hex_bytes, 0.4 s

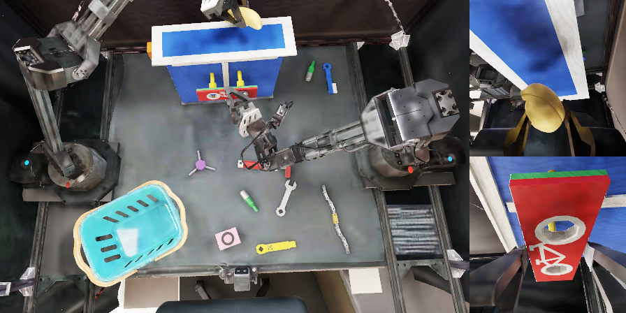R -19 643 341, -48 1 88, 0 100 -1, 50. L 19 512 471, 62 77 -17, 25 1 97, 30. Camera 814, -1 97 25, 100 1 0

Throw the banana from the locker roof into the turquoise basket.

7AF80973F80080080066B7F66C074081B8077FEB12
